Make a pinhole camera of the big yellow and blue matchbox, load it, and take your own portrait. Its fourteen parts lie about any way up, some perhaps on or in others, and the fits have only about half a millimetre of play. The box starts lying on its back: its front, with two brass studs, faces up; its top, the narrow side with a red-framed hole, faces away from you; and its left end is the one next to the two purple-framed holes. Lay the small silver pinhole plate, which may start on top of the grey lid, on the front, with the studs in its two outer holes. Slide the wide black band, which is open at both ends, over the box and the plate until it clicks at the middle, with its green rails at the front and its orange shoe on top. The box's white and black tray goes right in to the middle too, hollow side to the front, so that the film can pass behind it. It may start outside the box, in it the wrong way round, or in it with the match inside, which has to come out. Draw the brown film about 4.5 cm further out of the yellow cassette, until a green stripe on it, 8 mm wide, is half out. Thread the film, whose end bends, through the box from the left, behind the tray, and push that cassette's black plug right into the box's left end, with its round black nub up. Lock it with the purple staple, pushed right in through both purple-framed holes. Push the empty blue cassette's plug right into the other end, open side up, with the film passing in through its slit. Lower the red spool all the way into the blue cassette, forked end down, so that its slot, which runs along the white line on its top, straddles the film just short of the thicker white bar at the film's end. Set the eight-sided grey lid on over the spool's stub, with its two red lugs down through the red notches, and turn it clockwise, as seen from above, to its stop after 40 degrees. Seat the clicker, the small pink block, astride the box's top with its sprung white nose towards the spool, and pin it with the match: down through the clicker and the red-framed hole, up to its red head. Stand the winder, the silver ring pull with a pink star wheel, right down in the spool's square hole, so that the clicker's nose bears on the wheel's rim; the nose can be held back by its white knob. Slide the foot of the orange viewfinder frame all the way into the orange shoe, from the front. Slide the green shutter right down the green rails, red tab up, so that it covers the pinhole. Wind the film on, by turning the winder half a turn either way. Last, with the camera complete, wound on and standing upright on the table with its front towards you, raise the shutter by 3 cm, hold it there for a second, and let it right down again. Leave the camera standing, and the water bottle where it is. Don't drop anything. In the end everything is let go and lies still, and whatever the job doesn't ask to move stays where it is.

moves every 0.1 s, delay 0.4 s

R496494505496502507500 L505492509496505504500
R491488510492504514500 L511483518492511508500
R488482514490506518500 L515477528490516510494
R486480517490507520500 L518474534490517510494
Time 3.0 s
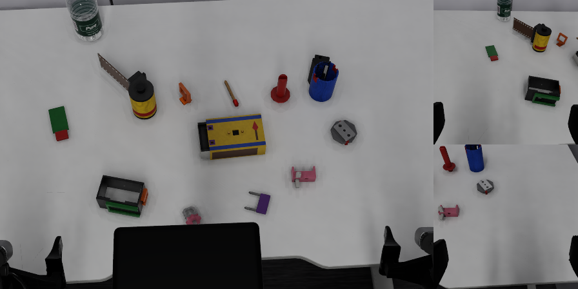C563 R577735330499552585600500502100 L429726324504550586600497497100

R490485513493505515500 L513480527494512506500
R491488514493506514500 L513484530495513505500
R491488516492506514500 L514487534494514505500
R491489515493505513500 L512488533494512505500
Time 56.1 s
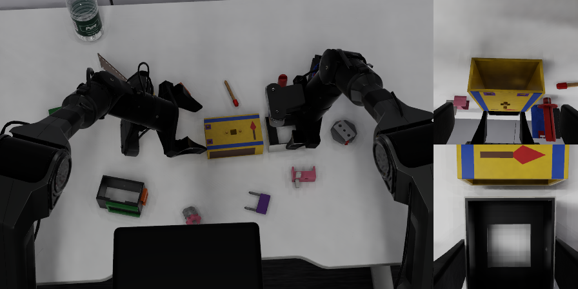C563 R534779395468595497489500599065 L492771392571570507490501599084

L505507500
L508512500
L508513501
L510512502
L510510503
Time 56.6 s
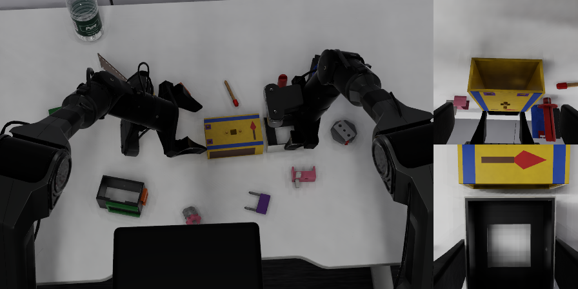C563 R533779395468595497489500599065 L492771392571570507490501599084

L509508503
L508507503503499500500
L508506503
L508507503
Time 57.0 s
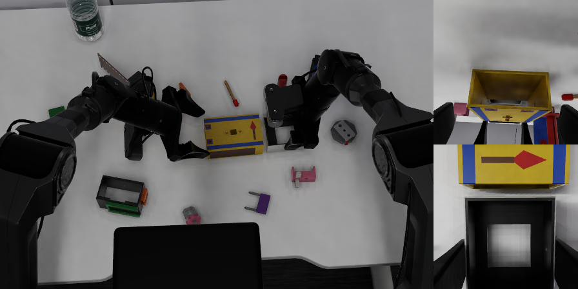C563 R533779395468595497489500599065 L494775391571570505490503599084

L508508502
L507507502
L505503503
L504501503
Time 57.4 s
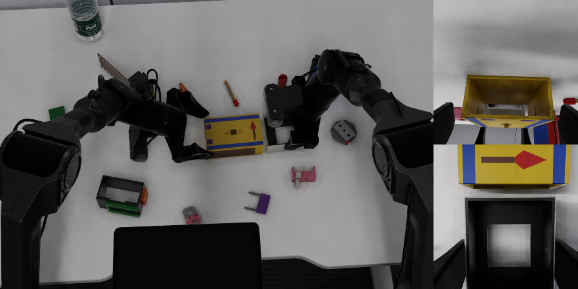C563 R533779395468595497489500599065 L496777392571570507490501599084

L503500503
L503500503
L503500502
L503500502
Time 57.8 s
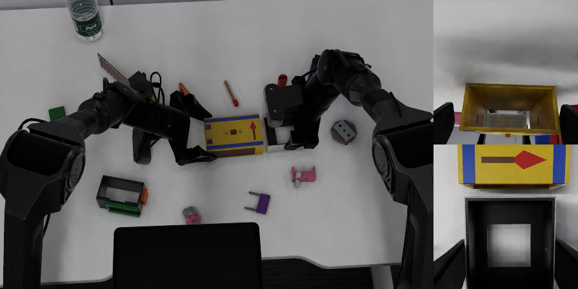C563 R533779395468595497489500599065 L497779391571570506490501599084

hold
hold
hold
L500500500500500500476
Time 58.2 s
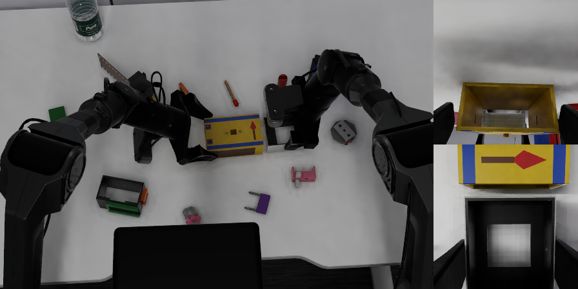C563 R533779395468595497489500599065 L497779392571570507489500599084

L500500500500500500476
L500500500500500500488
L500500500499500500489
L500500500500500500489
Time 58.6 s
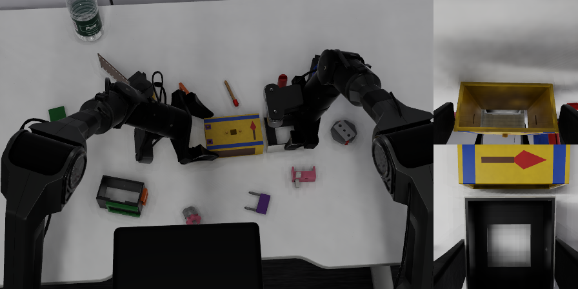C563 R533780395468595497489500599065 L498779392571570508489500599073

L500500500500500500489
hold
hold
hold
hold
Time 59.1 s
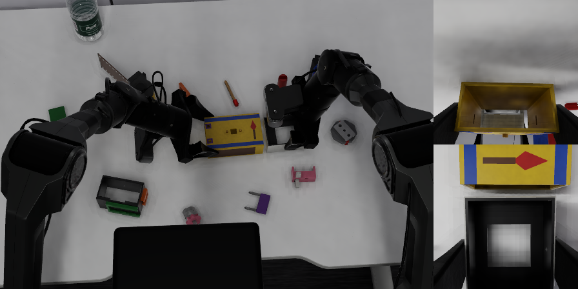C563 R533780395468595497489500599065 L498779392571570508489500599072

R497499501500500501490
R495499501501501501490
R496499501
R496499501
R497499501
R497499500
R497499501
R497499501
R497499500
R497499500
R498499500
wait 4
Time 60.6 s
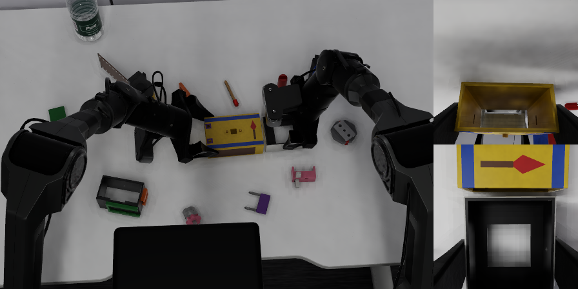C563 R532780395468595497490499599065 L498779392571570508489500599072

R500498500
R499498500500500501490
R499498500
R499498500
R500498501
R500498501
R500498500
R500498500
